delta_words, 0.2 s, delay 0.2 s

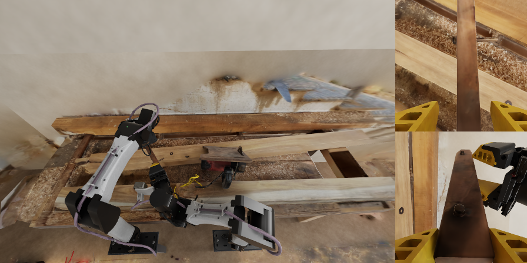R -175 622 300, -37 7 93, -6 -100 5, 43. L -260 604 434, -34 81 48, 84 2 55, 47. Camera 871, 0 78 63, 100 0 0

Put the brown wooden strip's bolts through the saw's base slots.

R right 16 up 16 away 3 tipnear 4 cw 4 tipleft 6 close 43 L left 31 up 25 near 14 tipaway 1 open 1
